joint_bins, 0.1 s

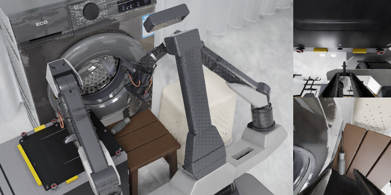R joints 37 136 -106 26 -5 103, 401 -16 386, 14 27 -95, -93 -30 -22, 42. L joints -7 117 -75 70 -3 -6, 194 300 471, -71 0 -71, 1 -100 -1, 17. Camera -581 575 1467, 61 -42 -67, -56 -83 0

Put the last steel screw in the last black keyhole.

128 133 125 127 128 128 122 128 133 129 123 128 129 0
